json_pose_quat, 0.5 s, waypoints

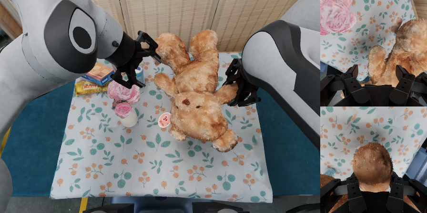R 405 -211 350, -5 26 -97, -98 -19 0, 47. L 446 26 418, 5 -50 -86, 73 -57 38, 72. Camera 142 -10 880, 40 1 -92, -1 -100 -2
{"right": {"position": [0.405, -0.211, 0.350], "rotation": [0.084, -0.764, 0.632, 0.101], "gripper": 0.047}, "left": {"position": [0.446, 0.026, 0.418], "rotation": [0.250, 0.882, 0.390, -0.082], "gripper": 0.072}}

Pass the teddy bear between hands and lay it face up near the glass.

{"right": {"position": [0.407, -0.211, 0.349], "rotation": [0.085, -0.764, 0.632, 0.099], "gripper": 0.007}, "left": {"position": [0.448, 0.006, 0.373], "rotation": [0.273, 0.881, 0.377, -0.086]}}
